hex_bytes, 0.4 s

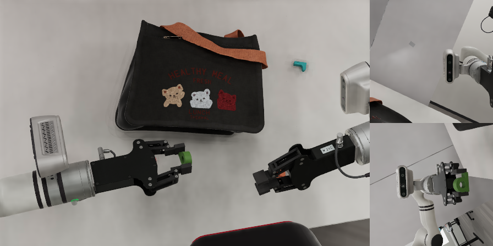R 115 769 119, -93 9 -35, 22 91 -36, 21. L -9 820 162, 96 14 24, 27 -37 -89, 33. Camera 1038, 0 97 26, 100 0 0

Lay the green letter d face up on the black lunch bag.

88F81280F8C997A7C6A4087785E8AD766946839FFF
